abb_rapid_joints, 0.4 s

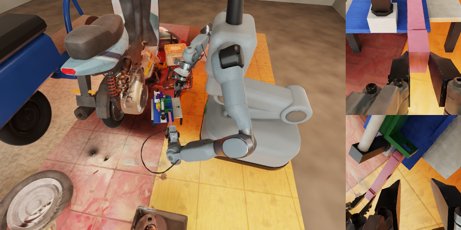R joints -33 41 -42 130 135 14 62, 261 -4 268, 17 42 -89, -46 -77 -45, 31. L joints 92 -43 -22 -85 -17 -25 53, 247 203 158, 30 -84 -45, -94 -34 0, 18. Camera 63 880 1126, 16 -63 -76, -97 -25 0
T_ROB_R: MoveAbsJ [-33.0,41.4,-42.0,129.7,135.1,14.4,61.8], vmax, fine, tool0;
T_ROB_R: g_MoveTo 30.6;
T_ROB_L: MoveAbsJ [91.6,-43.4,-21.8,-84.9,-17.2,-25.2,52.6], vmax, fine, tool0;
T_ROB_L: g_MoveTo 17.9;

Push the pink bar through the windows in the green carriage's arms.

T_ROB_R: g_MoveTo 31.0;
T_ROB_L: MoveAbsJ [92.5,-42.9,-22.1,-87.2,-16.2,-23.7,51.6], vmax, fine, tool0;
T_ROB_L: g_MoveTo 0.0;
